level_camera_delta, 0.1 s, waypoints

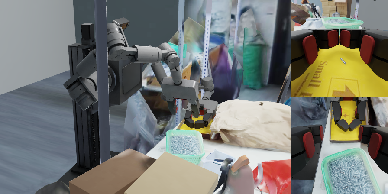R 221 732 1757, 22 79 57, 93 0 -37, 106. L 279 835 1798, -35 15 -92, -93 5 36, 2. Base. Head 0 30. Camera 884, 0 34 94, 100 0 0

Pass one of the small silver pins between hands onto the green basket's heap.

R500500500499500501499 L497494501499500499499 B500500500
